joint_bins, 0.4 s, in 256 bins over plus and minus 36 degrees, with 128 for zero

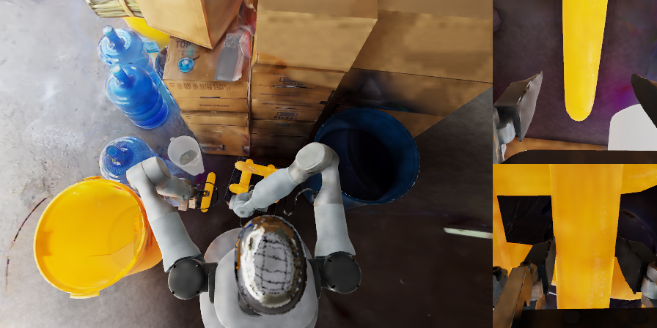R joints -150 -90 80 107 -51 40 -63, 341 7 261, 35 -15 -93, -89 25 -37, 47. L joints 150 63 -35 -86 37 7 -7, 383 296 114, 17 -19 -97, 20 97 -16, 75. Camera 77 39 1565, 31 0 -95, -3 -100 -1

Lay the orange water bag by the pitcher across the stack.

132 128 130 133 133 127 125 210 128 128 128 128 128 128 128 210
